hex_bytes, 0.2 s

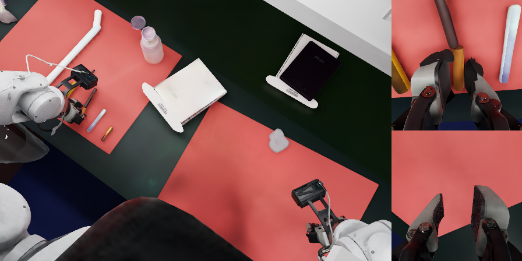R 296 924 -4, -9 98 18, 90 0 43, 30. L -340 1013 304, 11 98 13, 77 0 -64, 11. Camera 1029, 0 97 24, 100 0 0

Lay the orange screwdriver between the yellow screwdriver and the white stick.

800800800800800800BC48027FC7F7800800800FFF
